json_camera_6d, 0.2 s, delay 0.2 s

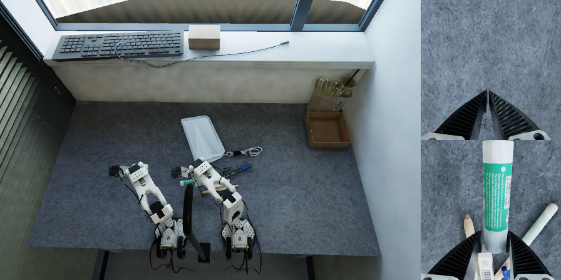R -34 143 922, 5 48 88, -16 -86 48, 19. L -240 123 904, -10 28 96, 0 -96 28, 0. Camera 927, -2 -48 -88
{"right": {"position": [-0.034, 0.143, 0.922], "rotation": [-0.985, 0.166, -0.038, -0.164, -0.862, 0.480], "gripper": 0.019}, "left": {"position": [-0.240, 0.123, 0.904], "rotation": [-0.995, -0.024, -0.094, -0.003, -0.960, 0.280], "gripper": 0.000}}

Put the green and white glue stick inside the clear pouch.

{"right": {"position": [-0.005, 0.137, 0.921], "rotation": [-0.909, -0.338, 0.244, 0.414, -0.804, 0.427], "gripper": 0.000}, "left": {"position": [-0.243, 0.117, 0.899], "rotation": [-0.995, -0.024, -0.094, -0.003, -0.960, 0.281], "gripper": 0.000}}
